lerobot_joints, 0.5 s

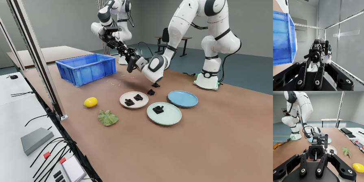R joints 70 11 -39 -121 92 123 -121, 457 -23 313, -4 91 -42, 100 5 1, 54. L joints -23 34 -9 -122 -124 83 69, 446 0 303, 1 -91 42, 0 42 91, 40. Camera 1082 696 479, -64 -59 -49, -67 74 0
{"right_j1.pos": 70.3, "right_j2.pos": 11.1, "right_j3.pos": -38.6, "right_j4.pos": -120.6, "right_j5.pos": 91.7, "right_j6.pos": 122.9, "right_j7.pos": -121.1, "right_grip.pos": 61, "left_j1.pos": -22.6, "left_j2.pos": 33.6, "left_j3.pos": -8.7, "left_j4.pos": -122.3, "left_j5.pos": -123.9, "left_j6.pos": 82.6, "left_j7.pos": 69.3, "left_grip.pos": 45}

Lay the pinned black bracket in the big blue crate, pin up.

{"right_j1.pos": 70.3, "right_j2.pos": 10.4, "right_j3.pos": -38.8, "right_j4.pos": -121.2, "right_j5.pos": 91.1, "right_j6.pos": 122.9, "right_j7.pos": -121.1, "right_grip.pos": 15, "left_j1.pos": -21.9, "left_j2.pos": 33.9, "left_j3.pos": -8.5, "left_j4.pos": -122.4, "left_j5.pos": -123.6, "left_j6.pos": 82.2, "left_j7.pos": 69.5, "left_grip.pos": 45}
